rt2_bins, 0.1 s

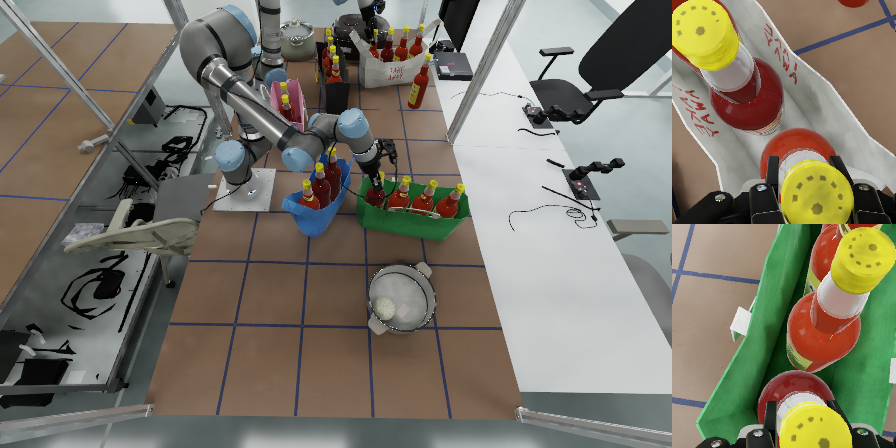R 577 -504 237, 37 6 -93, 15 -99 0, 37. L 616 506 238, 35 -13 -93, -35 -94 0, 37. Camera 425 -1127 1007, 0 50 -86, 100 2 1

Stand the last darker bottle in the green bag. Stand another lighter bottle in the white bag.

0 128 128 128 128 128 128 254 128 128 127 128 128 128 253
